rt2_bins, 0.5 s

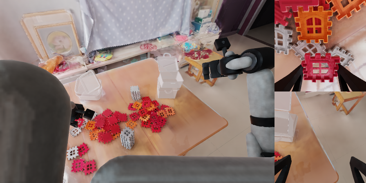R 546 -271 318, 73 -13 -68, 2 -98 21, 89. L 442 382 48, 0 -1 -100, -99 15 -1, 52. Base. Camera 63 61 681, 69 1 -72, 2 -100 0

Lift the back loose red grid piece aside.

0 128 128 128 128 128 128 2 125 130 127 129 130 129 125 128 128 128
